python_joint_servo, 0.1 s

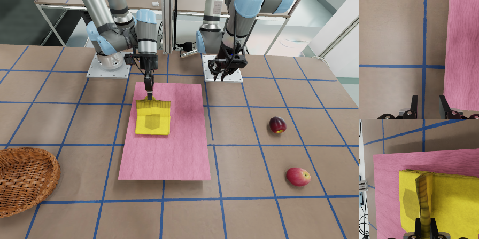R joints 124 -88 141 -184 -112 114, 392 -71 174, 69 1 -72, -72 -2 -69, 12. L joints -90 -66 -127 -77 90 -2, 309 238 219, -1 0 -100, 2 -100 0, 28. Camera 812 22 706, -50 6 -87, 2 100 6
right.servo_j([2.162, -1.531, 2.458, -3.213, -1.963, 1.990])
right.gripper.move(0.012)
left.servo_j([-1.577, -1.151, -2.219, -1.347, 1.575, -0.031])
left.gripper.move(0.028)

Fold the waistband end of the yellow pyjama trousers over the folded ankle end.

right.servo_j([2.213, -1.392, 2.542, -3.493, -2.027, 2.000])
right.gripper.move(0.028)
